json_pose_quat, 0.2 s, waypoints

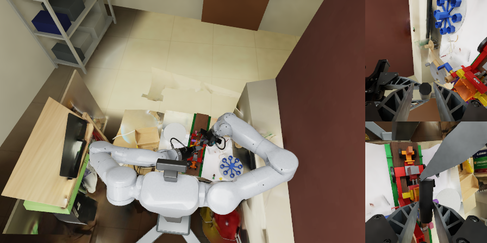R 344 -134 208, -6 44 -90, 23 88 42, 18. L 306 -120 213, 50 -77 -39, -4 43 -90, 28. Camera -155 -47 1355, 48 3 -88, 10 -99 2
{"right": {"position": [0.344, -0.134, 0.208], "rotation": [0.054, -0.106, -0.968, -0.222], "gripper": 0.018}, "left": {"position": [0.306, -0.120, 0.213], "rotation": [0.211, -0.155, 0.818, -0.511], "gripper": 0.028}}

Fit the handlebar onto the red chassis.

{"right": {"position": [0.345, -0.134, 0.208], "rotation": [0.052, -0.105, -0.967, -0.224], "gripper": 0.000}, "left": {"position": [0.300, -0.109, 0.217], "rotation": [0.214, -0.154, 0.820, -0.509]}}
